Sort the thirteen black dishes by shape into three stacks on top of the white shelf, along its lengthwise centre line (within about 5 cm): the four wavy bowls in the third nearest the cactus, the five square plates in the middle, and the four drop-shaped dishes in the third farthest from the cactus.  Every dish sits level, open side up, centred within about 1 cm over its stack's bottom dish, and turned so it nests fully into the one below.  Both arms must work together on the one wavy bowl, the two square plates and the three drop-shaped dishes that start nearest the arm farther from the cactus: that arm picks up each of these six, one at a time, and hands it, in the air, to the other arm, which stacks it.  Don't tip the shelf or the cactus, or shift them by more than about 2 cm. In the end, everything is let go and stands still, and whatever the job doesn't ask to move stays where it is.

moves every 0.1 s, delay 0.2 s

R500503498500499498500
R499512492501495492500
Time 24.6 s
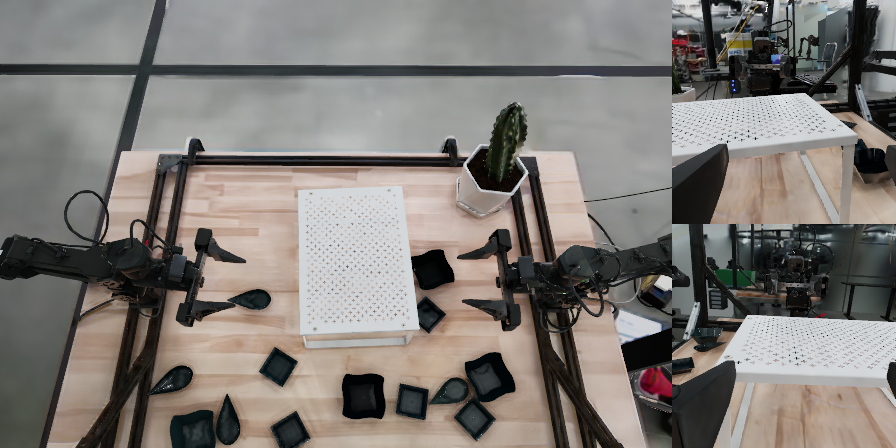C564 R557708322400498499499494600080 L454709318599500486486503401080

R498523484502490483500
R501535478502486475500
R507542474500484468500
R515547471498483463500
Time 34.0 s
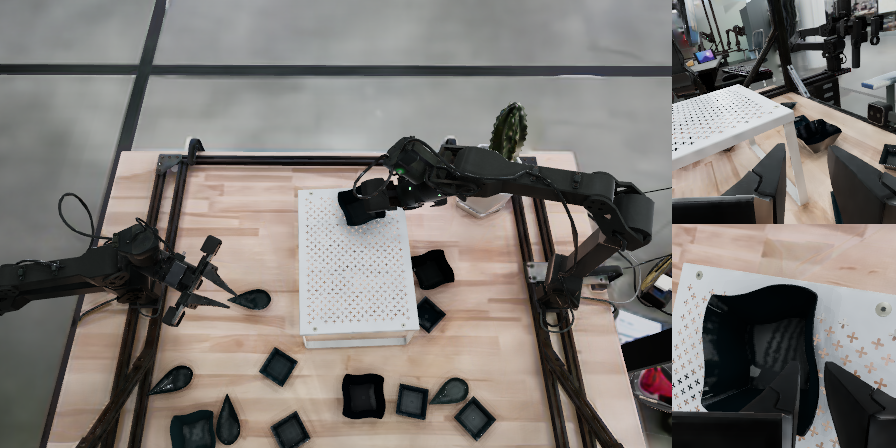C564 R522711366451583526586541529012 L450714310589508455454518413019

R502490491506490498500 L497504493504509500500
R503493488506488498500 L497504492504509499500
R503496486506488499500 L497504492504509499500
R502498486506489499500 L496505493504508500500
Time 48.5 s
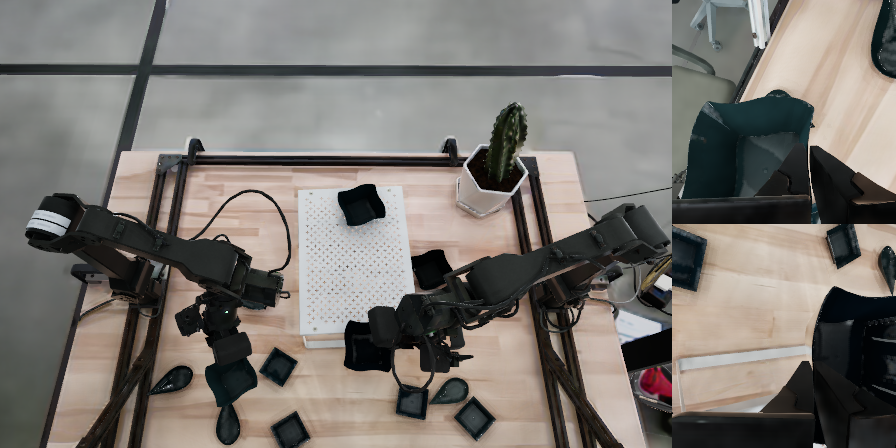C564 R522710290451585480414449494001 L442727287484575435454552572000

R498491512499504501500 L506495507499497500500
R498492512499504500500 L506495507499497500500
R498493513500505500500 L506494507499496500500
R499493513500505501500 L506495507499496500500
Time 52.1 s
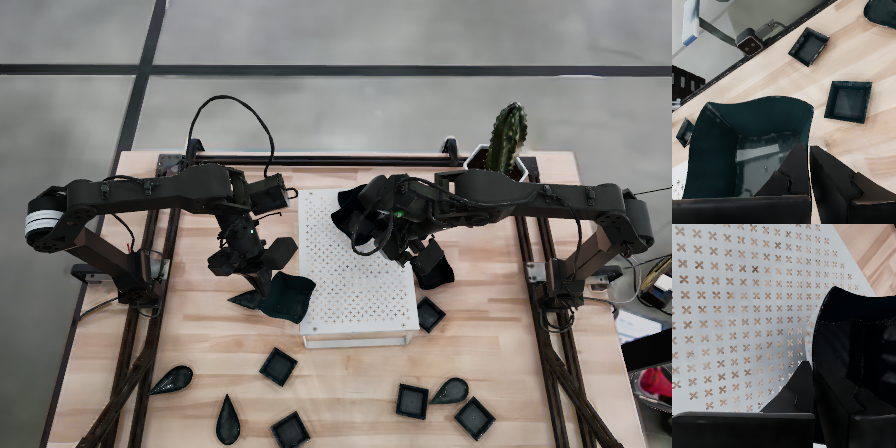C564 R516700341449584516438450561001 L466709313530568433418555518000

R498503514499510498500 L508496508498491501500
R498503515499510498500 L508497508498491502500
R499504515499511498500 L508496508498490502500
R499505514499511498500 L508496508498490502500
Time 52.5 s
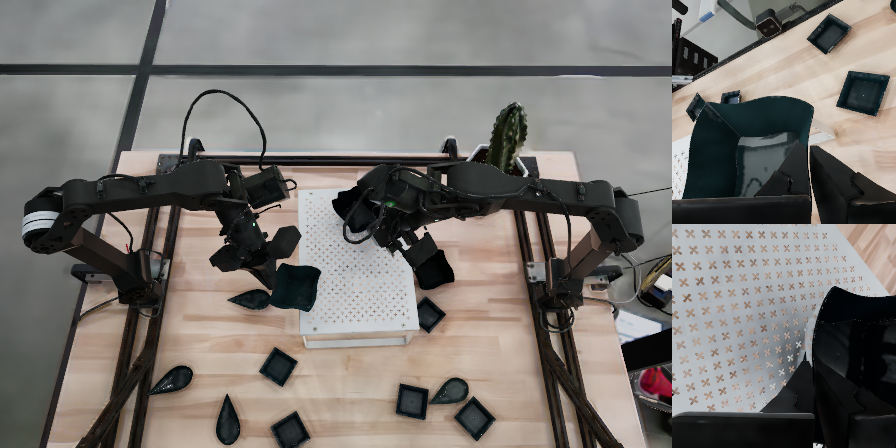C564 R515701347453585522446453569001 L469708316537567436416554507000

R499507513499512497500 L508496508499490502500
R499508512499513497500 L509497509499490501500
R499511508499511497500 L509496509499490501500
R499513505499508498500 L509497509498490502500
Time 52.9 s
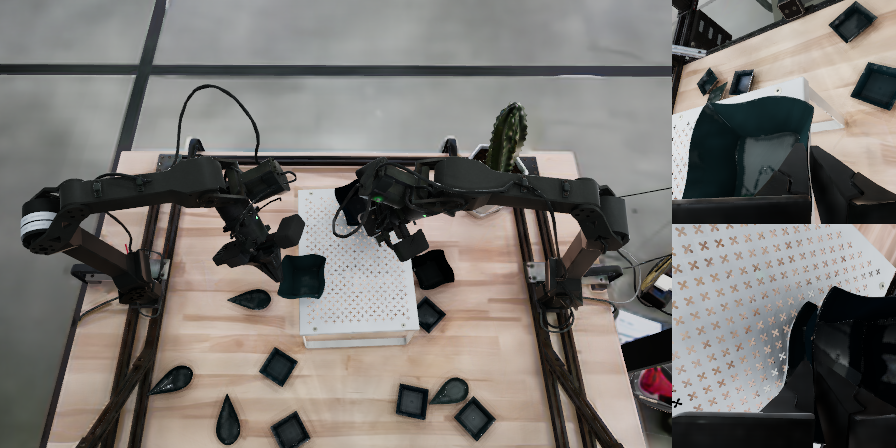C564 R515703353459587527456455578001 L472706319544567441414551494000

R500513502499504499500 L510496510498490502500
R500513500 L510496510498489502500
R500512500 L510496510499489502500
R500509500 L508497508499491501500
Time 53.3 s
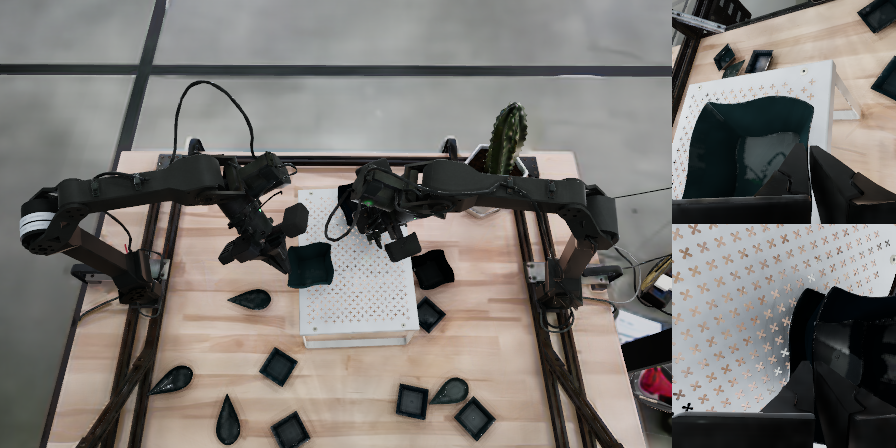C564 R515708355465588530463457582001 L476705323551567446415549481000

R500504500500500500514 L508497508499492501500
R500500500500500500513 L509498509499492502500
R500496500500500500509 L510496510499491502500
R501493499 L510496510498491502500
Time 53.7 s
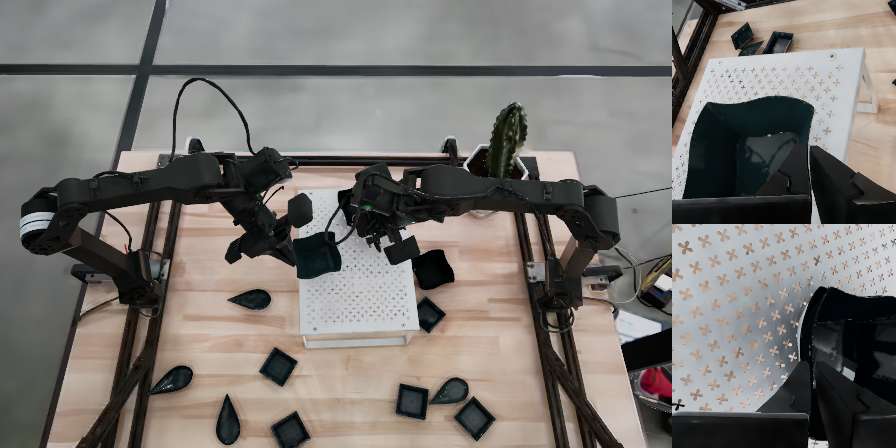C564 R515711355465588530463457582007 L480703326556568452417547470000

R501493499 L509496509499491501500
R501491499500498501500 L510497509499492502500
R502488499499496502500 L511497510499492502500
R502487498499496502500 L510496510499492502500
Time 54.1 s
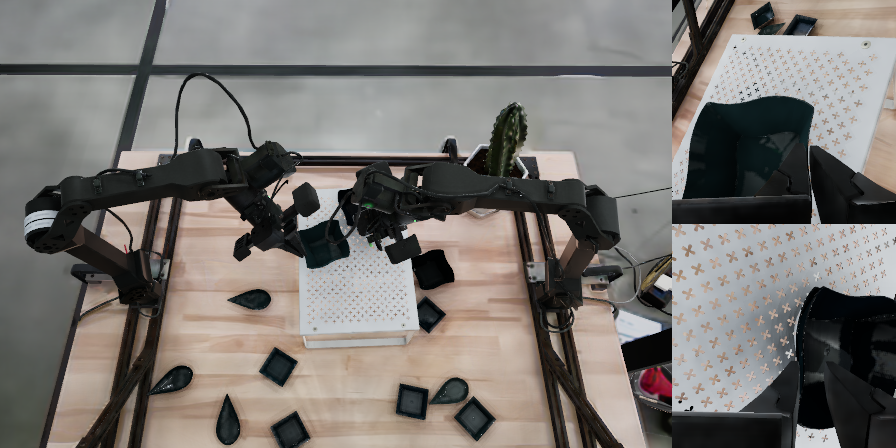C564 R515709354464588530463457582012 L484702330560569459420544459000

R502487497497493503505 L509497510499492502500
R502488497496489505505 L510497510499492501500
R502487497495486507500 L511497510499492501500
R502488497495486507500 L511496511500493502500
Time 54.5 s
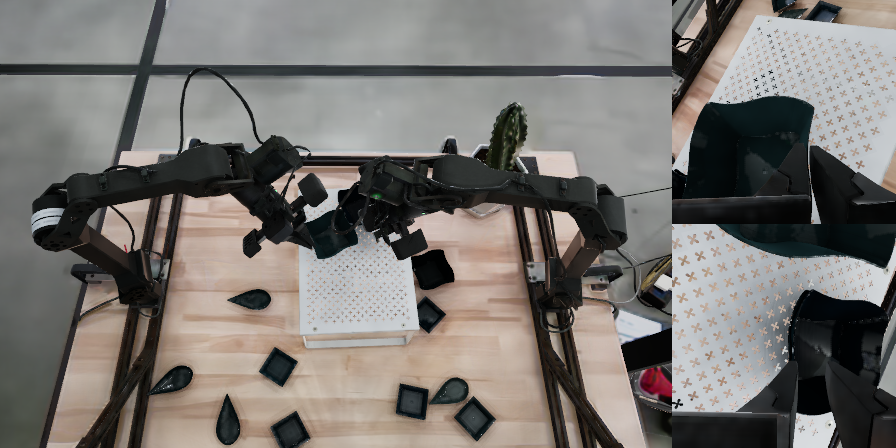C564 R516704354459588525458458580015 L488701334562570465424542450000

R503487497495486507500 L510496510500493502500
R503487496495486507500 L509496510499493502500
R503488496495486507500 L509497509499494502500
R504488497495486507500 L508497508500495501500
